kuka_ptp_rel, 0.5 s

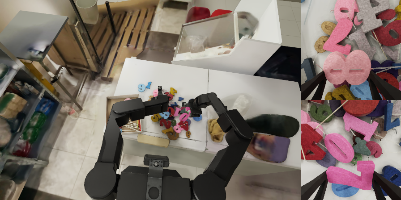R joints -71 36 81 -59 -51 70 47, 502 -231 64, -3 25 -97, 100 8 -1, 72. L joints 73 -2 -93 67 98 74 -49, 547 -6 62, 29 9 -95, 14 -99 -6, 71. Camera 6 22 1140, 46 3 -89, 8 -100 1

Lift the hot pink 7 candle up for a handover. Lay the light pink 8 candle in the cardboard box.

R: PTP_REL {A1 -0.10, A2 0.01, A3 0.12, A4 0.03, A5 -0.07, A6 -0.07, A7 -0.08}
R: GRIP(66.6)
L: PTP_REL {A1 0.08, A2 0.04, A3 -0.07, A4 -0.04, A5 0.29, A6 -0.02, A7 0.22}
L: GRIP(64.9)
